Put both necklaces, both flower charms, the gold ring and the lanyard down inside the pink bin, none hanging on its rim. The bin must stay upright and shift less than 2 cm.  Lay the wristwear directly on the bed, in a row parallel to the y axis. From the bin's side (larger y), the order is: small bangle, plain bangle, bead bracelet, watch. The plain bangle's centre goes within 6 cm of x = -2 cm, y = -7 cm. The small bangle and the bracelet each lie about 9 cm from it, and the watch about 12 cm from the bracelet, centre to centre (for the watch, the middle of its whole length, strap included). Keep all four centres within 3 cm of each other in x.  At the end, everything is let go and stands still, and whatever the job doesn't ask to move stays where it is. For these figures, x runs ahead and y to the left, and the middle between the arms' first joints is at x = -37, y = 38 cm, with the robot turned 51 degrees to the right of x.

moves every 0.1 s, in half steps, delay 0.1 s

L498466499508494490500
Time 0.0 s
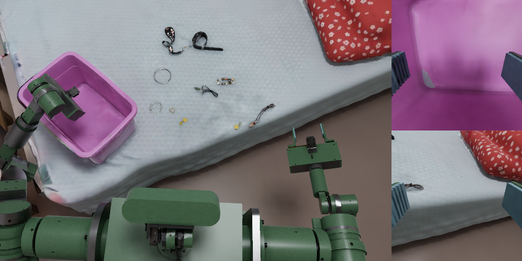C569 R607770357505533594595469506086e626787220 L404776380499596527568520430086e360765322

L497428505519488483500
L486406504531478469500e451476482
L477392501539470458500e429480458
L460398494541470459500
L450406491541470459500
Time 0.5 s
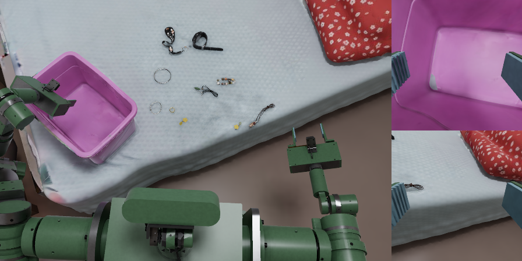C569 R607770357505533594595469506086e626787220 L399755380516585550586513450086e353763317

L441412488537472463500e474522435
L433420485531476469500e478516444
L461454492515488485500
L493486501
L501494503
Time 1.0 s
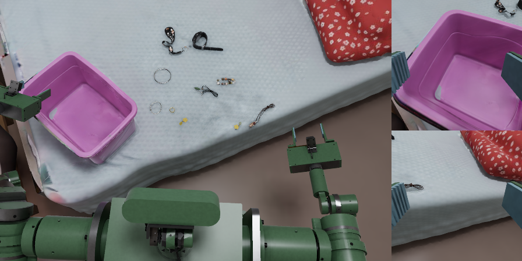C569 R607770357505533594595469506086e626787220 L387738376524566572595499470086e349768304

L501494503
L501492503
L502492501
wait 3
L497500501e498500495
L491500500e484494487
L481498496499498502500e467484477
L472498496497496505500e451470468
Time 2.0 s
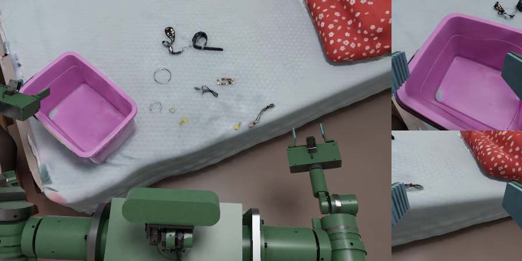C569 R607770357505533594595469506086e626787220 L386737376523565572595500469086e345766302

L466496495496496507500e438456459
L460494494495496509500e429444451
L459490491493498508500e423428446
L461486492493498508500e422412443
L464480494492496510500e424394444
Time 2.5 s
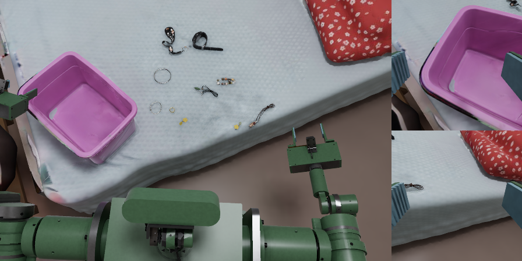C569 R607770357505533594595469506086e626787220 L376735375517569570596504472086e328751291

L473476494492498510500e430378449
L483470497492500510500e440364455
L496468500491502509500e451348464
L510466503491502509500e467338477
L525468509491504509500e484332491
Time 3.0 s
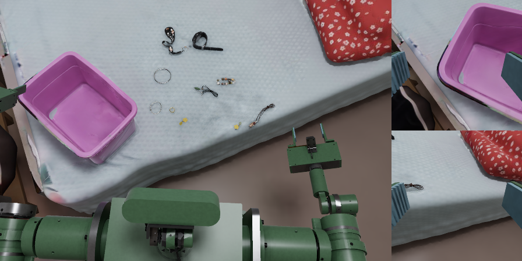C569 R607770357505533594595469506086e626787220 L372727374512575565596509472086e313716280

L542470512489506508500e502330505
L559478512487506507500e520332522
L574484516488508505500e536338534
L585490515489510503500e552352543
L595498514487510502500e565364552
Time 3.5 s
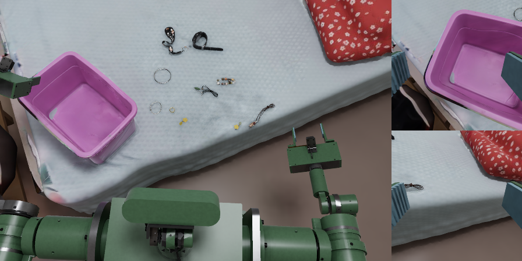C569 R607770357505533594595469506086e626787220 L388720378512582557593510465086e317673284

L603510509487510502500e576380561
L605520504487510502500e583398565
L605524501487510499500e586414564
L599528498487508499500e583430560
L591530493488508500500e579446555
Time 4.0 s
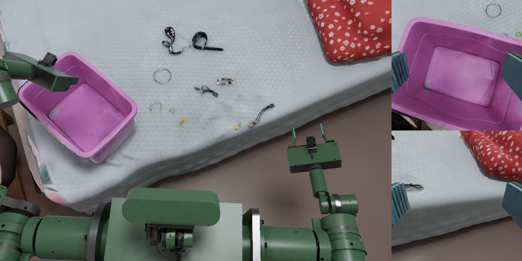C569 R607770357505533594595469506086e626787220 L415723380517587545590505457086e336644299

L578530491489506499500e568460547
L563526489491504500500e556472538
L546520491494504499500e542482528
L526512494e524490514
L508504498e509496505
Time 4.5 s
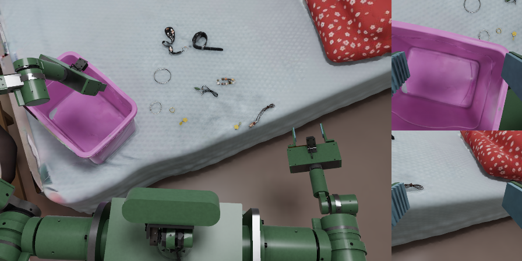C569 R607770357505533594595469506086e626787220 L433730378520590538588500452086e352635310

hold
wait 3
L531508510500506500500
L560518520501510498500
L590530527501518498500
L610538534501526498500
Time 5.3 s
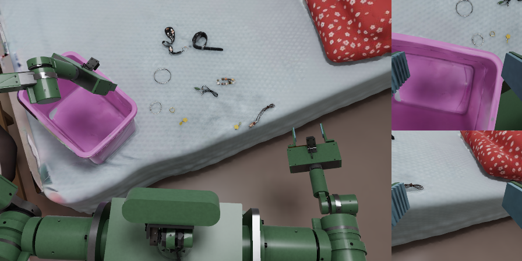C569 R607770357505533594595469506086e626787220 L442732381523590537585499447086e359635316

L615544536502530497500
L616548535501532494500
L614550534501534494500
L612554533502536497500
L611558532503538495500
